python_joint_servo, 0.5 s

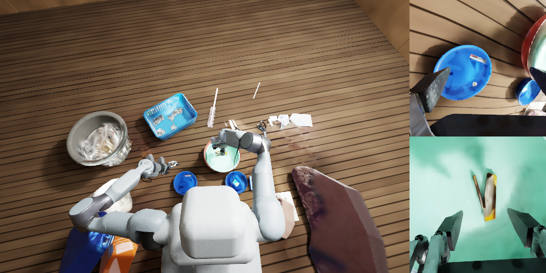R joints 19 85 -122 54 74 -21 -31, 516 -121 101, -1 1 -100, 100 -9 -1, 63. L joints 35 -19 34 -103 -139 25 -31, 367 233 203, 19 -42 -89, 42 -78 46, 101. Camera 30 13 1517, 40 0 -92, -3 -100 -1
right.servo_j([0.337, 1.489, -2.137, 0.950, 1.297, -0.359, -0.534])
right.gripper.move(0.063)
left.servo_j([0.615, -0.325, 0.590, -1.799, -2.434, 0.439, -0.543])
left.gripper.move(0.101)

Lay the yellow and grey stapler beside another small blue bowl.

right.servo_j([0.267, 1.477, -2.061, 0.884, 1.172, -0.368, -0.560])
right.gripper.move(0.064)
left.servo_j([0.615, -0.316, 0.586, -1.792, -2.441, 0.449, -0.538])
